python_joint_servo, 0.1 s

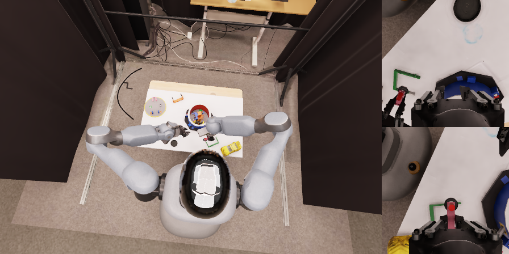R joints 23 66 -95 98 26 -41 -37, 361 -65 76, -1 0 -100, 91 42 -1, 14. L joints -1 -34 73 -112 96 -27 21, 394 86 106, 33 -40 -85, 67 74 -9, 30. Camera -1 42 1400, 31 2 -95, 10 -99 1
right.servo_j([0.406, 1.152, -1.654, 1.702, 0.458, -0.711, -0.649])
right.gripper.move(0.014)
left.servo_j([-0.020, -0.593, 1.277, -1.950, 1.684, -0.467, 0.372])
left.gripper.move(0.030)

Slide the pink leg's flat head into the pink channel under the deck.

right.gripper.move(0.000)
left.servo_j([-0.030, -0.570, 1.248, -1.909, 1.589, -0.493, 0.403])
left.gripper.move(0.071)
